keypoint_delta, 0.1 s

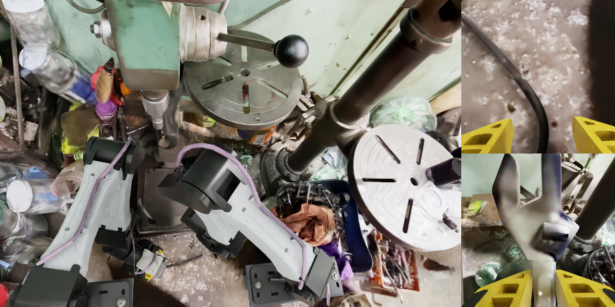R 169 751 246, 41 34 85, 90 -29 -32, 17. L -58 965 53, 61 75 -26, -38 0 -92, 44. Camera 1013, 17 89 43, 98 -19 0

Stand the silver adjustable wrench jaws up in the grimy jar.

R504533489520492493488502504 L500500500502500504498500496
